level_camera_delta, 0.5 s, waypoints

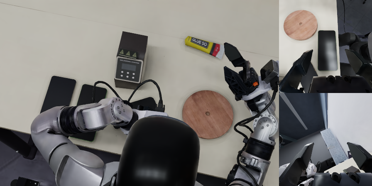R 193 679 353, -60 -69 41, 16 40 90, 81. L 47 876 228, 64 75 -17, -22 -4 -97, 81. Camera 955, 0 93 37, 100 0 0

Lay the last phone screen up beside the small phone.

done
